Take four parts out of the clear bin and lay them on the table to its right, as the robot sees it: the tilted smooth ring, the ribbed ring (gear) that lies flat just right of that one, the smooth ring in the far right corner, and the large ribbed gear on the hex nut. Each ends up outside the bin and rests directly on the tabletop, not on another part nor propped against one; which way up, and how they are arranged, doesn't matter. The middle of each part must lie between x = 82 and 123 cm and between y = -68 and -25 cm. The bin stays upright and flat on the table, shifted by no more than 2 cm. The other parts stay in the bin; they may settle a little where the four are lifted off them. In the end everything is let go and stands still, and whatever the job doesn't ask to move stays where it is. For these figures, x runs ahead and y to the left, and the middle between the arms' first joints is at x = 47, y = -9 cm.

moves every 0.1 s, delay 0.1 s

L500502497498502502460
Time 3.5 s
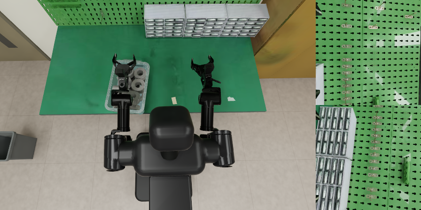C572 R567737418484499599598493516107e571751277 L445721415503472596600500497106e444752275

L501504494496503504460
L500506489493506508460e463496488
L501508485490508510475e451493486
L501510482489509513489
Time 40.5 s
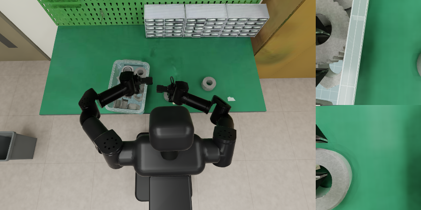C572 R521809365485599501507500600048e585729311 L459795378508599508503507400053e410708311

R499501499500500500467 L500502500500500500464
R499500500500500500467 L500500500500500500464
R499499500500500500476 L500499500500500500473
R499500500500500500486 L500499500500500500483
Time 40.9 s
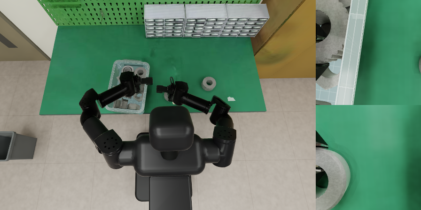C572 R520809365485599501507500600030e584730311 L459796378508599508503507400034e410709311

R499500500500500500486 L500500500500500500483
R499500500500500500486 L500500500500500500483
R499500500
R500500500
R500500499
R500500499
R501484500 L499486500
R502469500 L498471500
R508467502 L498461503
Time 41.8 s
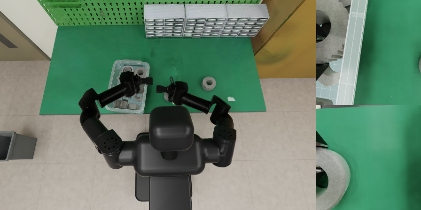C572 R520806364485599500507501600030e585729311 L458793377508599507503506400034e409707311

R514475502 L499459503
R519481499 L499460502
R512487500 L499473503
R513492500501502500490 L502473502
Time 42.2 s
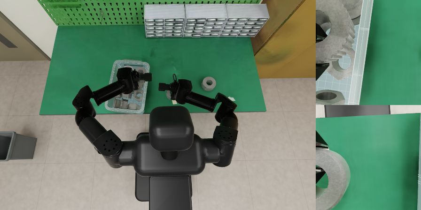C572 R525797364485599501507500600030e591725312 L458779378508599507503507400034e406701311

R517495498500504501490 L506468498
R521496498500505500490 L508463500
R525498497500504500490 L516471499500503499490
R527499496500503500490 L523480496500506499490
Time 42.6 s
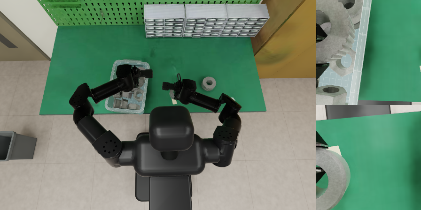C572 R532794363485599502511500599030e597724310 L460766377508599507502507400034e406696313

R531500495500504500490 L529489494500508500490
R530500495500503500490 L529496493499508500490
R530500495500503500490 L529499493499507500490
R530499496500504500490 L529500494499506500490
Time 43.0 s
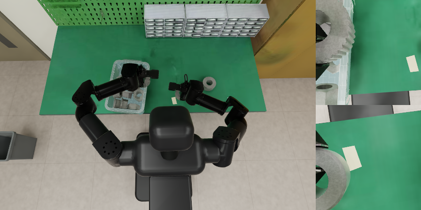C572 R544795362485599502516500599030e605722305 L472764375509599505492505400034e410695316

R529499495500504500490 L528501494499506501490
R529499495500503500490 L528501494500506501490
R530500495500503500490 L528501494500507500490
R530500496500503500490 L528502494499507500490
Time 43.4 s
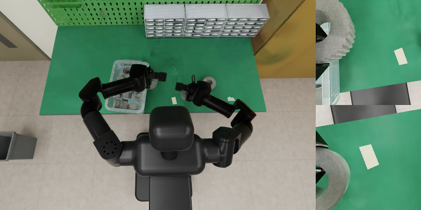C572 R555795360485599503520500598030e613720299 L484765372509600503483504402034e417695321

R530500495500503500490 L527504494499507500490
R529499495500503500490 L528506494499507501490
R529499495500504499490 L527509494499507501490
R529499496501504499490 L526512494499508500490
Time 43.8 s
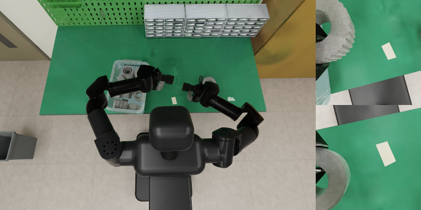C572 R564795359485599503523500597030e618718294 L494766370508600501474503403034e423696323

R528499495 L523515495499506500490
R529500495500503500490 L522518495499504500490
R528500495500503500490 L521521495500504500490
R529500496500503500490 L518523495500504500490
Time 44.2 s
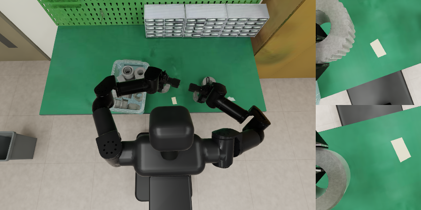C572 R576795358485599505527500596030e624714288 L504773369509600499466502406034e432700326

R529500495500504500490 L515526495499503501490
R529499496500504499490 L514527496499503501490
R528500495500504499490 L513527496499503500490e514518496
R527502496500504499490 L511528496499503500490e513518495
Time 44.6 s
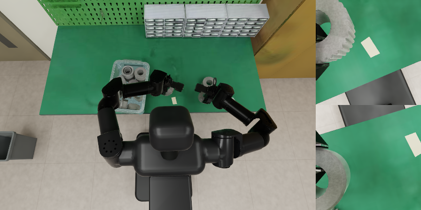C572 R585795357485599505531500595030e628711284 L509782368508600498462502408034e438704326

R526506496500504500490 L511529495499503500490
R524510496 L511528497499503500490
R520515496 L509528497499503500490
R516518497 L508528497499504501490
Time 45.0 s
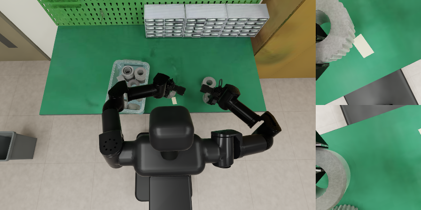C572 R594798356485599506534499594030e630709281 L514793366508600497457501410034e443710324

R509512498 L505518497
R504511499 L503516499
R502511500 L502516501
R502512499 L502517499
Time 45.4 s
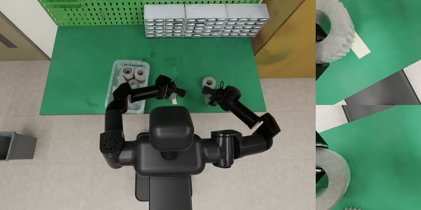C572 R597803355485599506535499594030e630710280 L516800366507600496455500411034e447713323

R502509499 L502512498
R501506500 L501510499
R501504501 L501509500
R501504501 L501508500
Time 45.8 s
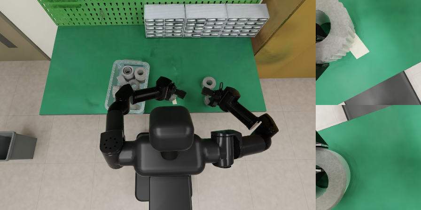C572 R597806355485599506535500594030e629712280 L517805366507600496455499411034e450716322

R501503501 L501508500e501508495
R501503501 L500508500e501509495
R501504500 L501508498
R502502500 L501504499
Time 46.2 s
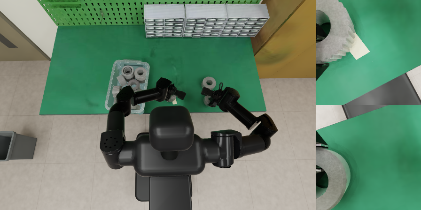C572 R597808355485599506535500594030e628713280 L516809366507600496455499411034e451718321

L501502500
Re498504499
Re498504499
hold
